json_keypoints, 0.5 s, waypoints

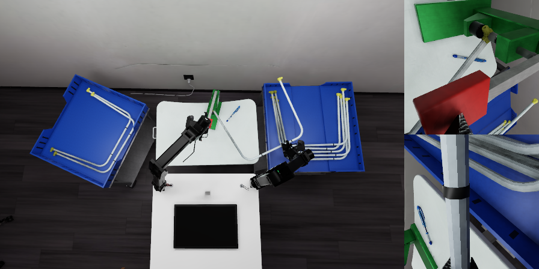R 235 -494 137, 65 26 -72, -66 -28 -69, 13. L 355 -13 295, 44 -33 -84, 81 -26 53, 0. Camera 6 3 1712, 20 1 -98, -3 -100 -2
{"right": {"points": [157.4, -524.4, 223.1, 245.6, -488.9, 148.0, 224.1, -498.2, 125.4]}, "left": {"points": [302.6, 26.2, 395.3, 363.3, -15.8, 300.2, 347.1, -10.7, 289.7]}}

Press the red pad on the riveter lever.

{"right": {"points": [157.5, -525.3, 213.4, 241.3, -492.3, 133.5, 228.1, -498.2, 119.7]}, "left": {"points": [298.7, 27.3, 332.1, 360.5, -15.2, 237.9, 344.4, -10.2, 227.2]}}
